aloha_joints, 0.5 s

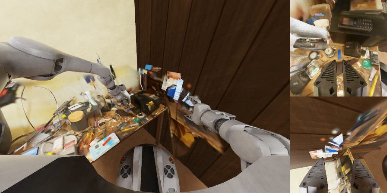R joints -126 10 9 -167 97 -12 -55, 187 -253 257, 94 0 -35, -35 1 -94, 119. L joints -23 36 130 -68 -95 44 -21, 419 223 95, 29 -23 -93, -61 -79 0, 26. Base. Camera -236 25 573, 87 0 -50, 0 -100 0
[-0.401, 0.634, 2.276, -1.188, -1.652, 0.776, -0.366, 0.22, -2.206, 0.181, 0.160, -2.919, 1.695, -0.201, -0.966, 0.99, 0.000, 0.000, 0.000]

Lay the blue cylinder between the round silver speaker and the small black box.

done
